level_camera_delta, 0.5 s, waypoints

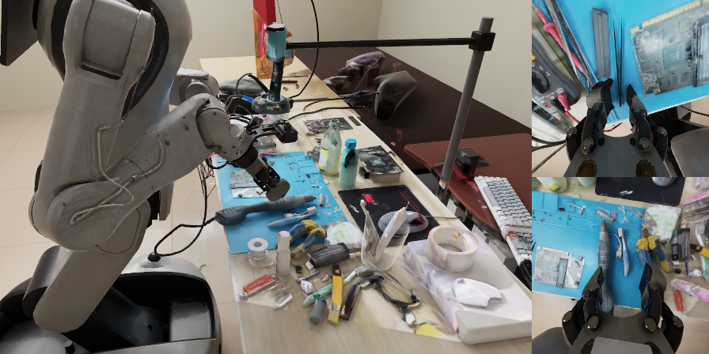R 26 505 803, 59 78 20, 33 0 -95, 66. L -90 603 1104, 39 92 -6, -17 0 -98, 21. Camera 618, 0 51 86, 100 0 0

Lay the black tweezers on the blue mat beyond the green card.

R500500500500500500501 L500500500500500500493
